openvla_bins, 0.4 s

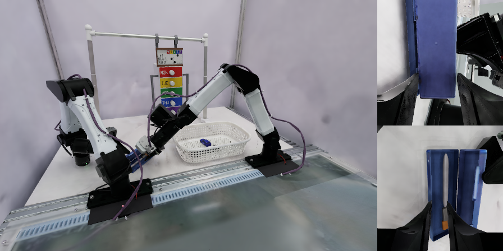R -183 131 731, -70 71 9, -70 -71 10, 19. L -258 124 724, 93 13 33, 30 -80 -52, 50. Camera 456, 0 -91 -40

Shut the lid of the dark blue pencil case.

155 118 107 127 128 127 54 128 128 128 128 128 128 136
